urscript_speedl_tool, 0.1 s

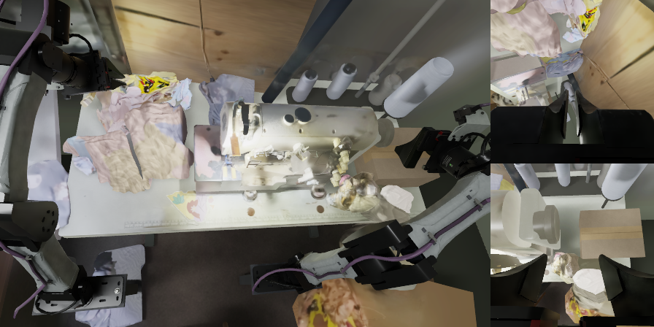R 532 543 311, -5 55 83, 100 1 6, 87. L -200 555 429, 20 86 48, -20 -44 87, 12. Camera 852, 16 90 40, 98 -17 0

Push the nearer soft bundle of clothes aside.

speedl(in_tool([0.000, 0.000, 0.000, 0.00, 0.00, 0.00]), a=5) # right
rq_move(0) # right
speedl(in_tool([0.000, 0.000, 0.000, 0.00, 0.00, 0.00]), a=5) # left
rq_move(234) # left
